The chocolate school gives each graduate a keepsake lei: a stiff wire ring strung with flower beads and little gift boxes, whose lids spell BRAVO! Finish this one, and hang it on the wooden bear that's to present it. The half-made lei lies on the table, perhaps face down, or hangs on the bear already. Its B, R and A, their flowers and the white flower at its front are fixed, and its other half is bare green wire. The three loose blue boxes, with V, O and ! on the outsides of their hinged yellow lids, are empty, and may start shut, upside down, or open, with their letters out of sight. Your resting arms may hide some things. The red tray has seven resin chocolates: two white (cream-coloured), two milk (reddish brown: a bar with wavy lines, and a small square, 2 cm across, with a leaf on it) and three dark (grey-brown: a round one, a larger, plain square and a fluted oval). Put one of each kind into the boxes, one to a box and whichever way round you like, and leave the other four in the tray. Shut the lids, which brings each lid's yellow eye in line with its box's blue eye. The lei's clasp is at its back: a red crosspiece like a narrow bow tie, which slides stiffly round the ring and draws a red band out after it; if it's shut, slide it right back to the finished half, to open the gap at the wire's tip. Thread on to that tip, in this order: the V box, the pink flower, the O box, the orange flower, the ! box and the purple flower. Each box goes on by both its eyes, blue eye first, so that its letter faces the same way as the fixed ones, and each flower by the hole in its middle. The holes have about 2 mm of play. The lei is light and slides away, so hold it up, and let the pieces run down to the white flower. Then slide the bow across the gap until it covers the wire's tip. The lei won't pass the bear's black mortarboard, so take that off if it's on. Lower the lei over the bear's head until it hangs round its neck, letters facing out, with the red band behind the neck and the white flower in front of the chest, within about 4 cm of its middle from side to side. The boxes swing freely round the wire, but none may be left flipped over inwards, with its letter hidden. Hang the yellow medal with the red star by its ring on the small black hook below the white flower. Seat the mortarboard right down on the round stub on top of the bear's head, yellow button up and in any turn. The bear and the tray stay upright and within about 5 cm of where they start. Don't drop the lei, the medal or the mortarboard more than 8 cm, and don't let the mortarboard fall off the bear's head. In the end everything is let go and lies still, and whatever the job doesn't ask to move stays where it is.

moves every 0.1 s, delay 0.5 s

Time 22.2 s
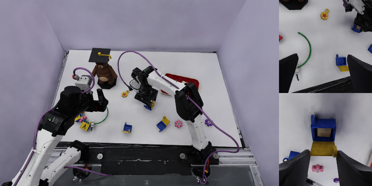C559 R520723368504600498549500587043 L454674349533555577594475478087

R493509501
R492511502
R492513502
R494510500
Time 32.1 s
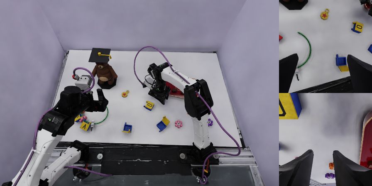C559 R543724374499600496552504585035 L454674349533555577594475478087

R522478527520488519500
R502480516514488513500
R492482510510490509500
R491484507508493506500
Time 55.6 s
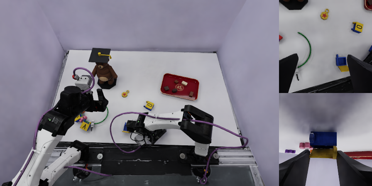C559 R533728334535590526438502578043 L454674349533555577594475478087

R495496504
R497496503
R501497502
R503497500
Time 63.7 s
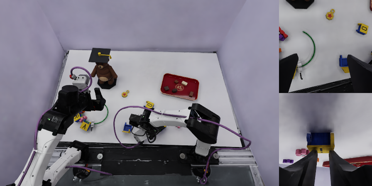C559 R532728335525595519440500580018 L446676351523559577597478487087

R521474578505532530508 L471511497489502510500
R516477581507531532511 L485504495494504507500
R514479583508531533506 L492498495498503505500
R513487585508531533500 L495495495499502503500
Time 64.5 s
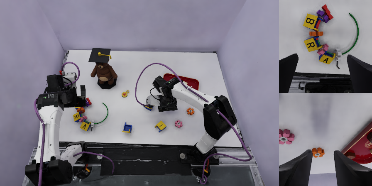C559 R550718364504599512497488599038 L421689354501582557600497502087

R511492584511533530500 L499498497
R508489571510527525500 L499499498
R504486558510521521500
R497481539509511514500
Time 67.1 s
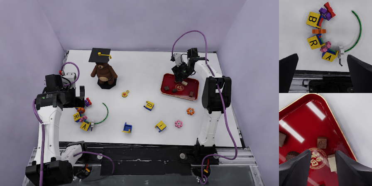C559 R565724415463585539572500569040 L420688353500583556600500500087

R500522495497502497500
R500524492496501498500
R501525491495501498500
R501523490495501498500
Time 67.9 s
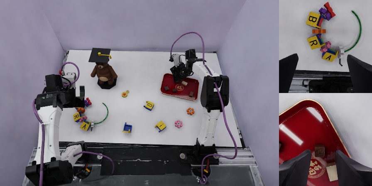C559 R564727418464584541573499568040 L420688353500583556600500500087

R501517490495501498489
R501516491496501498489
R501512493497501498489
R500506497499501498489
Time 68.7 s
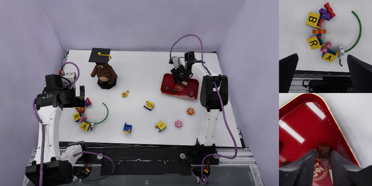C559 R564732415465586537574501568021 L420688353500582557600500500087

R500499500500500500494
R500499500500500500504
hold
hold
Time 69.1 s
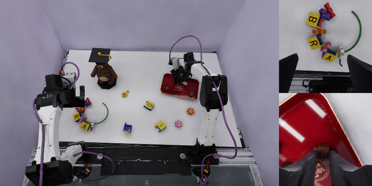C559 R564732415466586538574500568019 L420688353500582557600500500087

R500495500500500500490
R500490500
R500481500
R500471500
R499462501
R498456502
R486460497502492499490
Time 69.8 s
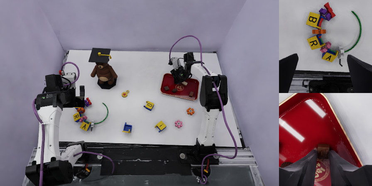C559 R564732415466586538574500568019 L420688353500582557600500500087

R474465492502486497490
R455469484503474495490
R442473479503465493490
R434475471504457492490
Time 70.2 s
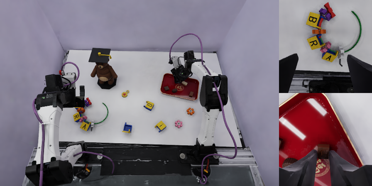C559 R564729415466587535574501567019 L420688353500582557600500500087

R430476467504453492490
R432481460503450491490
R435483455502449491490
R441487452502450492490
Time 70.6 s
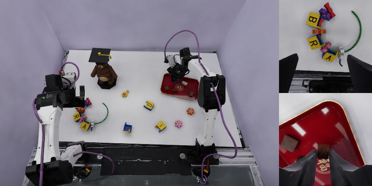C559 R555725412464589529564501576019 L420688353500582557600500500087

R448492450500452492490
R452493445500452492490
R453491443500450493490
R454489437500449494490
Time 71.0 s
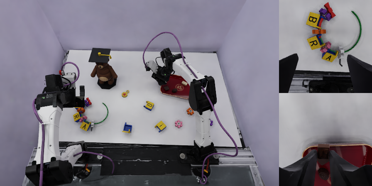C559 R531719403461591515524495597019 L420688353500582557600500500087

R456488434499447495490
R463488433499449495490
R469489434498451496490
R475489431497451496490
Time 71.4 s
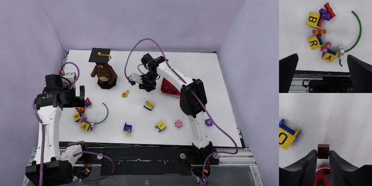C559 R511717387465594497476494597019 L420688353500582557600500500087

R478489428496451496490
R484495433492456498490
R490502438488461499490
R500513455484474501490
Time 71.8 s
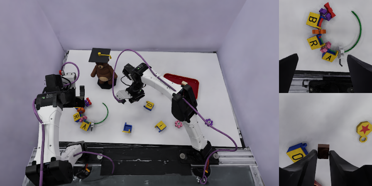C559 R494715368473595483432494573019 L420688353500582557600500500087

R504520468480484502490
R507520477481492503490
R507521479482495502490
R506518481487497502490
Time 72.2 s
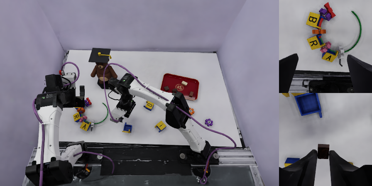C559 R484713347486595472406497535019 L420688353500582557600500500087

R502513483491498503490
R502509484493499503490
R501504486495500503490
R500498488496500503490
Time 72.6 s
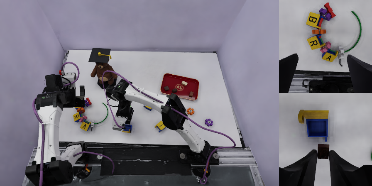C559 R484720338493590457402501518019 L420688353500582557600500500087

R499494488496500504490
R499493488496499503490
R499493488496499503490
R499492488496499503490
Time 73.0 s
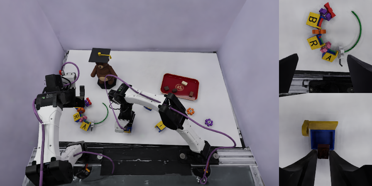C559 R485726335494588453402502518019 L420688353500582557600500500087

R499493489495500502490
R499493489495500502490
R499492489495500502490
R500493490496500502490
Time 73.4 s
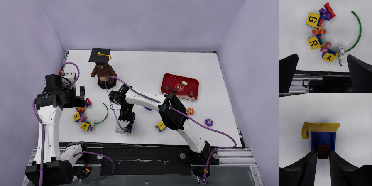C559 R485727335493588453402501518019 L420688353500582557600500500087

R502493493
R503493498
R502493500
R501493501
R502495501
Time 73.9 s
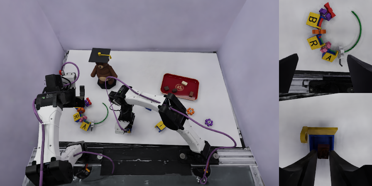C559 R484727333492587451402500517019 L420688353500582557600500500087

R502498502
R503500501
R502501501
hold
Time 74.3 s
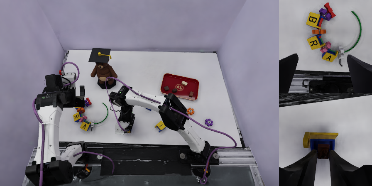C559 R484726332491586449402500518019 L420688353500582557600500500087

hold
hold
hold
hold
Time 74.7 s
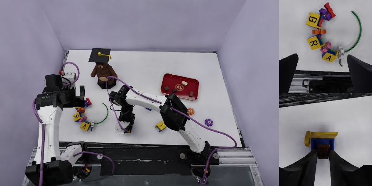C559 R484725331490586449402499518019 L420688353500582557600500500087

R500503501
R501504501
R501506501500499500490
R501508501
R500508501
R500507501
R499506502
R499506502
R498505502501499500514
R498505502501499500510
R498505502501499500509
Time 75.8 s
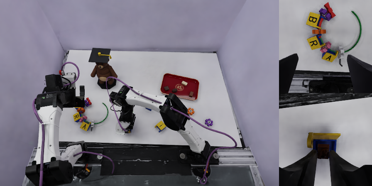C559 R485726331491585449401500517019 L420688353500582557600500500087

R498505502
R499505502
R500504501
R500504501
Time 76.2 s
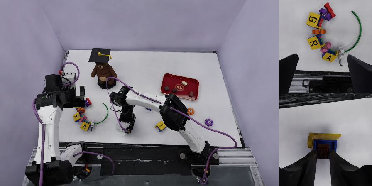C559 R485726331491585449401500517030 L420688353500582557600500500087

R501504501
R501504501
R500503501
hold
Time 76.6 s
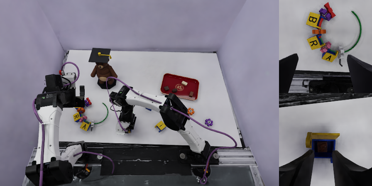C559 R485726331491586449401499516030 L420688353500582557600500500087

hold
hold
hold
R499494500
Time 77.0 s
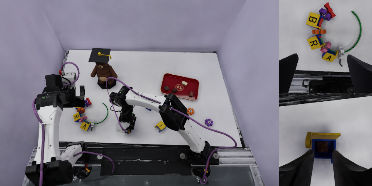C559 R485727331492586449401500516030 L420688353500582557600500500087

R500490500
R500478501503500500500
R502467502505500499500
R506457504514501497500
R510449505521501496500
R525447493527502495525
R535444483530502496525
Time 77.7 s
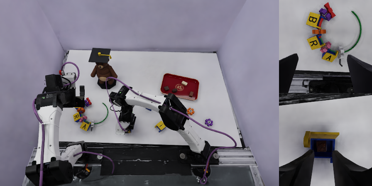C559 R484727332491586450401500516030 L420688353500582557600500500087

R534459475532504496521
R524478472532505497500
R496504482530506498500
R475522492527507498500
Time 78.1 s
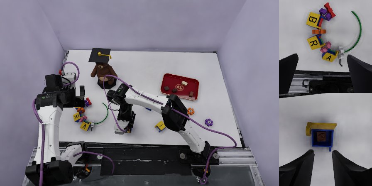C559 R485720334495592460401501515032 L420688353500582557600500500087

R467522505520508500500
R468520512515508501500
R478506513510507504500
R486494510507505506500
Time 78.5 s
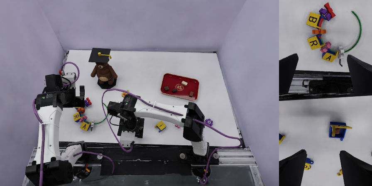C559 R493707324500599487401502511056 L420688353500582557600500500087

R492490507505504505500
R494490505503503505500
R494491504503503505500
R496492503502503504500
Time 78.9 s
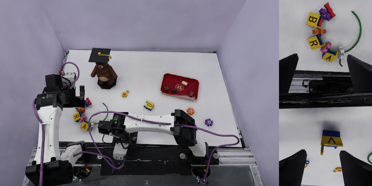C559 R486717321505600504401505513056 L420688353500582557600500500087

R496493502502503504500
R497493502501502503500
R497493501
R498493501
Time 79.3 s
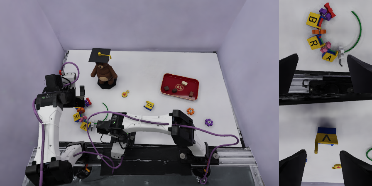C559 R484717323504600507401503515056 L420688353500582557600500500087

R499494500
R500496500
R501497499
R501498500
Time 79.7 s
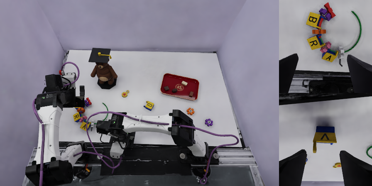C559 R484716323503600508401501517056 L420688353500582557600500500087

hold
hold
R501502499
R501502499
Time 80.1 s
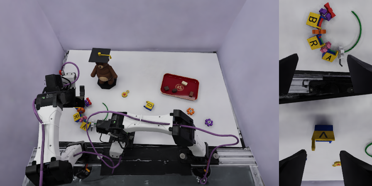C559 R483715323501600508401500517056 L420688353500582557600500500087

R501502499
R501502500
R501502500
R501502500
R501502499
R501506500505500498500
R501510500510500498500
R501520502520500496500
R502529502529501494500
R501528503529501495500
R500527507527502496500
R501521510519503497500
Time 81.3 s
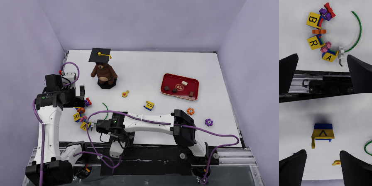C559 R483714324501599510401499517056 L420688353500582557600500500087

R501514511513504498500
R502510509508503498495
R503510506505502497495
R503511504504501497495
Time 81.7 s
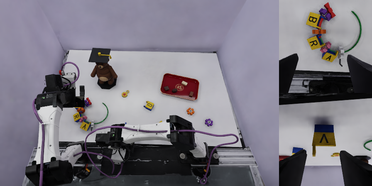C559 R483719322503595531401499514056 L420688353500582557600500500087

R503512504503501496495
R503511503502501497495
R503508502501501497495
R502503501501500499495
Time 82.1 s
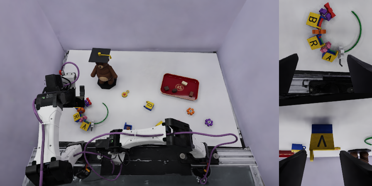C559 R483721323504591541401497516054 L420688353500582557600500500087

R502500500500500500495
R502500500500500500495
R501499499500500500495
R500498499499500500495
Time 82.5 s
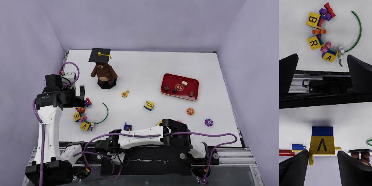C559 R483723324507590543401499517047 L420688353500582557600500500087

R500498499499500500495
R500500497495499500509
R500501495491498500500
R501500493483497500500
